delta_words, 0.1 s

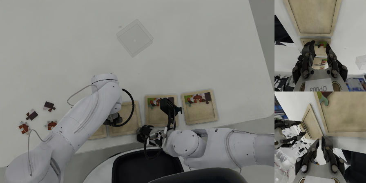R 6 1376 208, -63 71 32, 63 71 -32, 7. L -83 1363 267, 1 100 -3, -17 3 99, 34. Camera 1392, 0 97 24, 100 0 0

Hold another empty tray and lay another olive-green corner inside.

R open 1 L right 5 down 2 away 5 cw 1 tipleft 1 close 2
